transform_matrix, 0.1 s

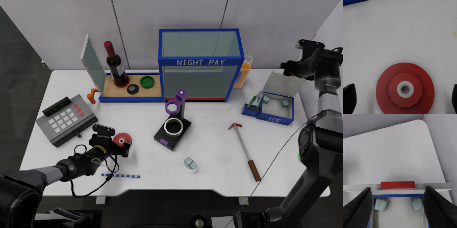R 530 -458 194, 49 -12 -86, -25 -97 -1, 53. L 296 219 61, 64 -18 -75, -27 -96 0, 99. Camera -4 -9 855, 47 2 -88, 2 -100 -1
right matrix: 0.834 -0.249 0.492 0.530 -0.220 -0.969 -0.117 -0.458 0.506 -0.010 -0.863 0.194; gripper: 0.053
left matrix: 0.721 -0.273 0.637 0.296 -0.201 -0.962 -0.184 0.219 0.663 0.004 -0.748 0.061; gripper: 0.099

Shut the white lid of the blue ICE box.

right matrix: 0.827 -0.249 0.504 0.542 -0.217 -0.968 -0.122 -0.462 0.519 -0.009 -0.855 0.178; gripper: 0.054
left matrix: 0.721 -0.272 0.637 0.296 -0.201 -0.962 -0.184 0.219 0.663 0.004 -0.748 0.061
